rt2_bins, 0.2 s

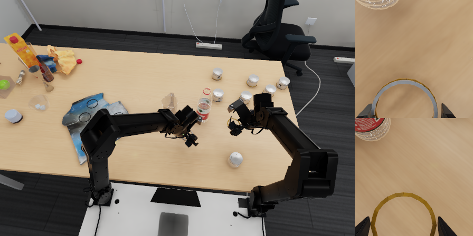R 327 -231 85, 39 34 -85, 65 -76 -1, 58. L 282 -17 40, 31 -29 -90, -70 -72 -1, 58. Camera -158 1 867, 54 3 -84, 6 -100 1

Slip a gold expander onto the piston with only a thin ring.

0 147 118 135 132 124 131 123 127 118 128 128 128 123 123
